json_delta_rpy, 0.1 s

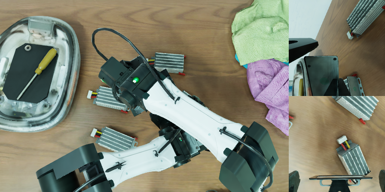R 306 -9 153, 38 -25 -89, 37 -84 39, 89. L 289 -27 134, 89 22 -40, -26 -47 -84, 2. Camera 30 27 906, 33 -1 -94, 0 -100 1

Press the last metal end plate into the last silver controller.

{"right": {"grip": 0.55}, "left": {"grip": 0.00}}
